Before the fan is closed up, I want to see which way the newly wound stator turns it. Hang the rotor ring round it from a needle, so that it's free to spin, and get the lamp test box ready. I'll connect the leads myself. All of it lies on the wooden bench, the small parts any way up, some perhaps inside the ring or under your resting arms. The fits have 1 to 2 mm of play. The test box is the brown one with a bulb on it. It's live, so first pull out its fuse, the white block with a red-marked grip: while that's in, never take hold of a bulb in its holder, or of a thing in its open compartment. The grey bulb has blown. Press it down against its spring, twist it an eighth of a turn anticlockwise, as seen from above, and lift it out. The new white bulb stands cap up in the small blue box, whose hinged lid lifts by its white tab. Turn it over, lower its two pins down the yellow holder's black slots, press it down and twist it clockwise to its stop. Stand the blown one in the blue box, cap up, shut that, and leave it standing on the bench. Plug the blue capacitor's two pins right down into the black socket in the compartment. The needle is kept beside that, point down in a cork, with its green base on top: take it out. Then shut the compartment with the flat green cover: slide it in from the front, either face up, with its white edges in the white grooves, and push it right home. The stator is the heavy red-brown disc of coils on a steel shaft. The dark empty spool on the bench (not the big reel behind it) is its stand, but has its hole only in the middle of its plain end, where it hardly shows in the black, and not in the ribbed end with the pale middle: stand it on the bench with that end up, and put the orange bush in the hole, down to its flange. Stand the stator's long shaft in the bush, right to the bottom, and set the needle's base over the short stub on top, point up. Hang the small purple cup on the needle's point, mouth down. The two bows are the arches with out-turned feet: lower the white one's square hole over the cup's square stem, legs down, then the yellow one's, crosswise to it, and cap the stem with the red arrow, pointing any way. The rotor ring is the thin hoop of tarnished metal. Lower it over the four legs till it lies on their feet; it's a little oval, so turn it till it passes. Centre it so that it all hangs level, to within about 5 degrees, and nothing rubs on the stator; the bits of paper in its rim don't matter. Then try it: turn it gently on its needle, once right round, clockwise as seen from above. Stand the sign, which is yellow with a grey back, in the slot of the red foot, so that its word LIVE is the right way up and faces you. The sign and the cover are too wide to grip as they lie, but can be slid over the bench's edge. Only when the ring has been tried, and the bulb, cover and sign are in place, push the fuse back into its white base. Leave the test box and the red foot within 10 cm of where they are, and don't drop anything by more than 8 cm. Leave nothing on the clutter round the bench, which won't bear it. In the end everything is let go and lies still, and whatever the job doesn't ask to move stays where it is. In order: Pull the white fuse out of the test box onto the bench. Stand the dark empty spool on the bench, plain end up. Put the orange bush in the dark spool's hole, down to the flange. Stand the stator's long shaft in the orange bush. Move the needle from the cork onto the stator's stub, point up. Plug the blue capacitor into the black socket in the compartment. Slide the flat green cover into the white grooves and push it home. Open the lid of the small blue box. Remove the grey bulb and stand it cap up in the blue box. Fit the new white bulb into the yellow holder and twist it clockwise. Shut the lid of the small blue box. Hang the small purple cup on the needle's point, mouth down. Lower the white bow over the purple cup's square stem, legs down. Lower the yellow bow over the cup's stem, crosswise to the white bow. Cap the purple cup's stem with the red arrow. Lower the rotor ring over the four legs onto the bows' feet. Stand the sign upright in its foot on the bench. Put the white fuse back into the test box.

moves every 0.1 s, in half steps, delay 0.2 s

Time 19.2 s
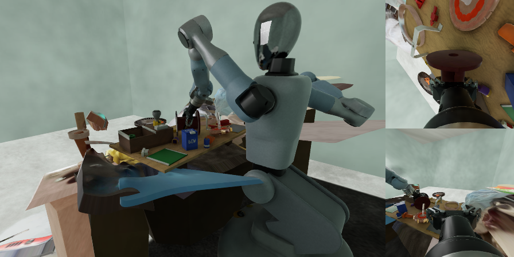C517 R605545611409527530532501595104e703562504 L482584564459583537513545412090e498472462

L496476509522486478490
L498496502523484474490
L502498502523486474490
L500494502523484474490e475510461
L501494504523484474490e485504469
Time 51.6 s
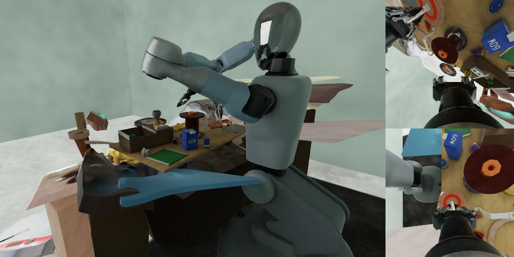C517 R538583569516596477427527563015e609463561 L483549547447560560457542420072e472497423

R496494499
R498498500
hold
hold
R500500500505496507490 L514502499496508497485
R500502498507492516490 L529504497491516494485
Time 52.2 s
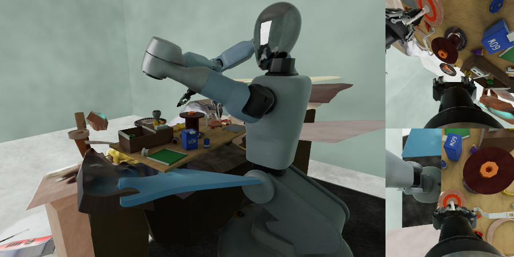C517 R538582569515596477427526563015e612463560 L483549547447560560457542420072e472497422

R507502497512488523490 L545504496487524492489
R511506494515486527490 L553504498485528491500
R513506494519484530490 L556504496485528491500
R516508493519482530490 L556504496485528491500
R520508493517482528490 L556504496485530491500
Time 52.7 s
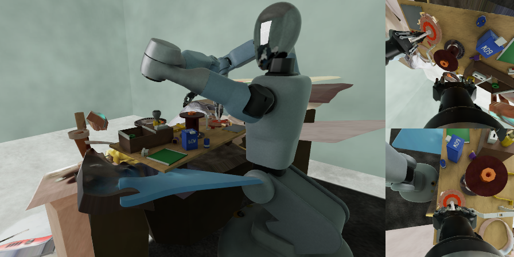C517 R537581569495599490417502556015e626462560 L495551546464571561443535426058e472498420

R521510496517482528490 L556504496485530491500
R520510500519480528490e601536506 L554504496485528491500
R518508499517476528490e600546508 L555504498485528491500
R511504494513476529490 L557504498485530491500
R507502495511476530490 L558504496485530491500
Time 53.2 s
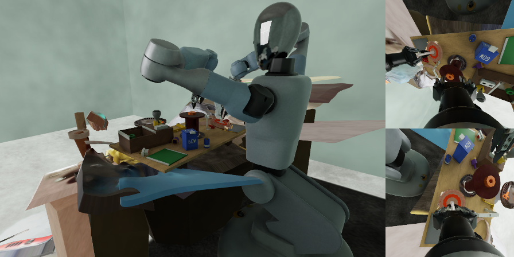C517 R541581569471596503412472538015e650469559 L510553544487581556426530440058e471498421

R501500494508476534490 L558504496483528491500
R498498489504478533490 L557506498483530491500
R493494484502478535490 L555506498483530491500
R491490484502478535490e572568487 L556506496483528491500e507486540
R489488482501478537490 L547504499487524492500e505488538
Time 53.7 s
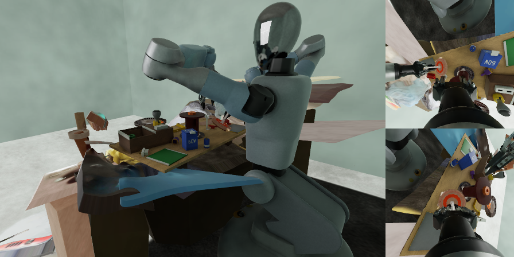C517 R543581567446584500417447517015e672483559 L526556542508590544414528458058e472497428

R488488479499478536490 L535504500491518494500
R488488475499480536490 L518502501494508497500
R488488475499480536490 L506502501
R489484472497480536490
R490484468498478534490
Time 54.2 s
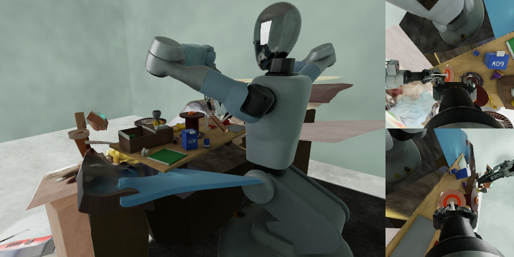C517 R542578560424563486437423499015e683493556 L533556542517592535410529468058e472496434

R491486482498488522490 Le493516507
R491484482497492518490 Le493518507
R491482480500488520490 L504498503
R491480472498486522490
R492482478497490518490
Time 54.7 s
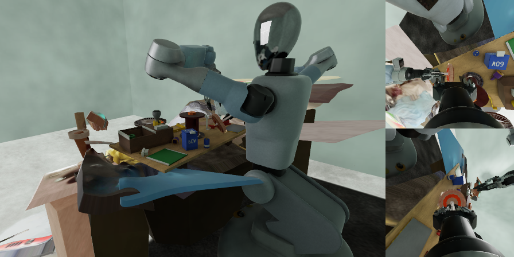C517 R542576556417551477450414491015e685497556 L533557542518592535410529468058e472497435

R490482486497496514490
R491482484497494514490
R492482478497492514490 Le493514505
R492480476497492516490 Le493514505
R493480480499492516490
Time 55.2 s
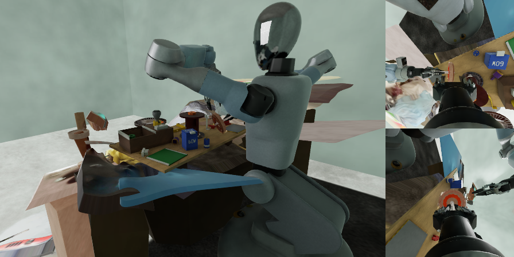C517 R543576554415544472457410487015e685501558 L533556542517592535410529468058e471498435

R493480484496494511490
R492482488497498508490
R492482490497500506490
R492480488497498506490
R493480484497498506490
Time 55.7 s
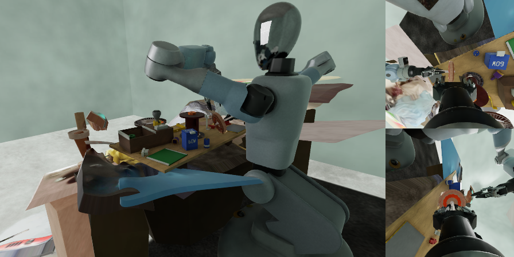C517 R543576553414541470461409485015e685502559 L533556542517592535410529468058e471499435

R492484488497500506490
R495492495
R498496498
hold
hold
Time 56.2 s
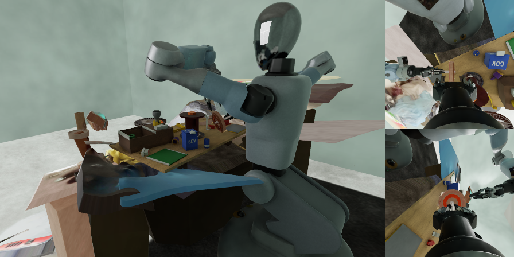C517 R542573551413539469464408487015e685502559 L533557542517592535410529468058e471500436

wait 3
L503512505
L504524509
L510540512500504498500
L512548514
L509534506
L509530506
L506530511
